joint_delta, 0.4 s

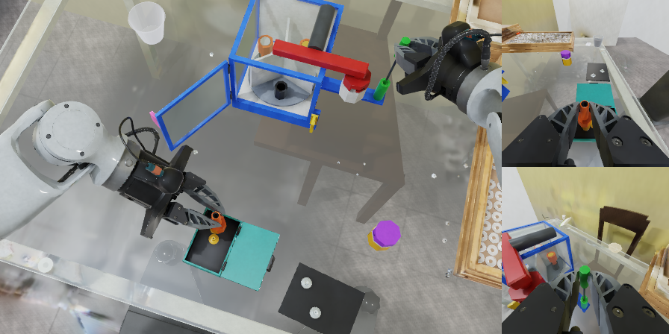R joints -41 -44 38 -77 50 25 26, 613 -144 174, 61 61 -51, 71 -71 0, 14. L joints 91 -44 -72 -110 -10 13 -71, 280 67 90, -6 -82 -57, -100 7 1, 14. Camera 123 -42 834, 32 10 -94, 30 -95 0

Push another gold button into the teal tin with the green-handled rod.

R482481487538485458502486 L500500500500500500500486
